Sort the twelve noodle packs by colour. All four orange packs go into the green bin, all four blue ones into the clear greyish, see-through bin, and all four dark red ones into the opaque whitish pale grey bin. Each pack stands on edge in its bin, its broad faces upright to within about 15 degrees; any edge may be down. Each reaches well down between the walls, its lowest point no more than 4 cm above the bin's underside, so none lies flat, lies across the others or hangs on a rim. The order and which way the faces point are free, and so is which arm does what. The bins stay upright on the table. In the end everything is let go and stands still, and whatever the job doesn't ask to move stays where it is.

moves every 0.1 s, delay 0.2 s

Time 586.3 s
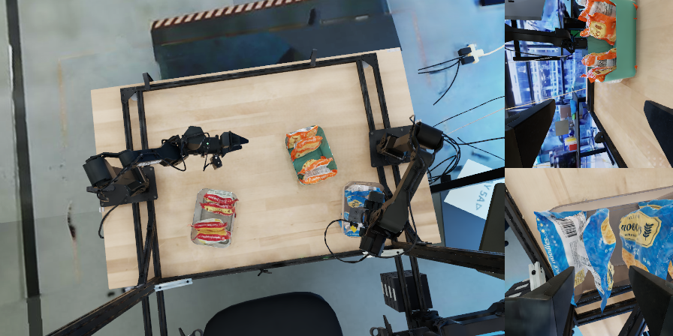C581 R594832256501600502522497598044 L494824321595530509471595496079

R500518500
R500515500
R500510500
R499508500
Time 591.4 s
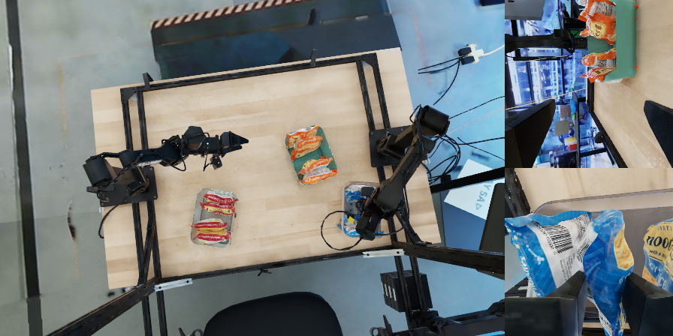C581 R594843256499597477513523597023 L494824321595530509471595496079

R499501497514501499490
R500501497512500499490
R500501497511500499490
R500503498511500499490
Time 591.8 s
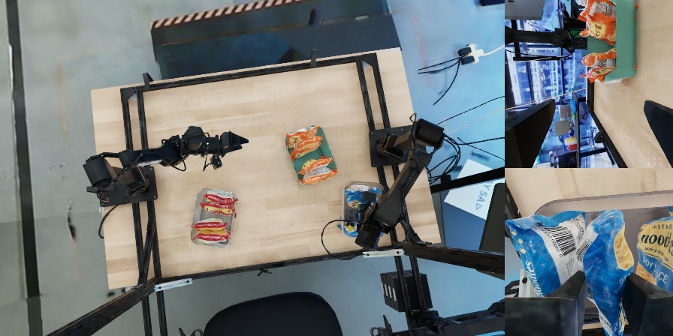C581 R594844255501600495513505599023 L494824321595530509471595496079

R500503497510500499490
R500502499506500500490
hold
hold
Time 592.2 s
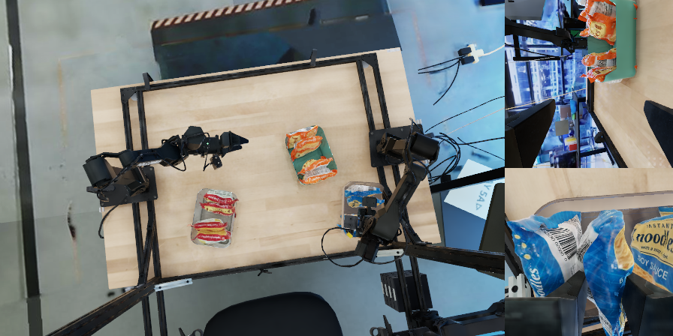C581 R594845254502600508513491599023 L494824321595530509471595496079

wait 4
R499500499
R500500498
hold
hold
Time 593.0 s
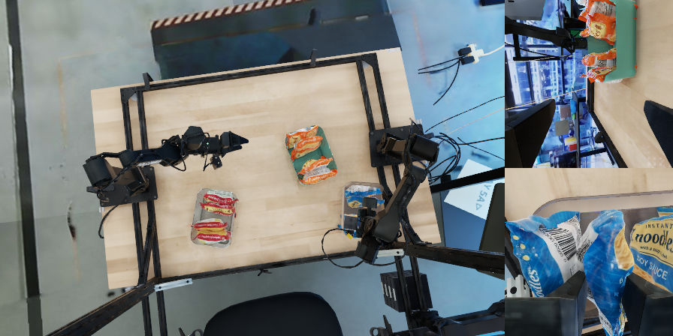C581 R594845254501600509513491599023 L494824321595530509471595496079

hold
hold
R500500500500500500514
R500500500500500499505
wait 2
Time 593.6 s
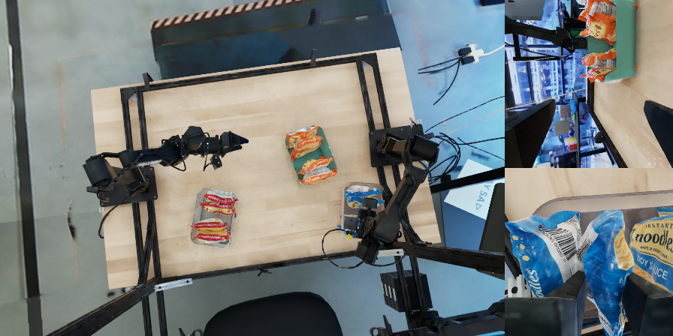C581 R594845253501600509513490599027 L494824321595530509471595496079

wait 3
R499500501
R500500502
R500500502
R500500502
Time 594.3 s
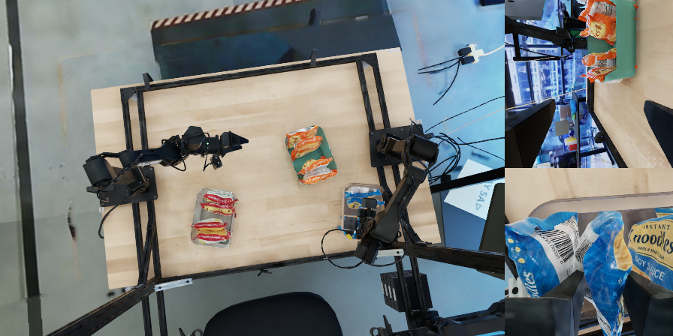C581 R594845253502600509513490599027 L494824321595530509471595496079

R500494501
R500489501
R500485499
R501486500
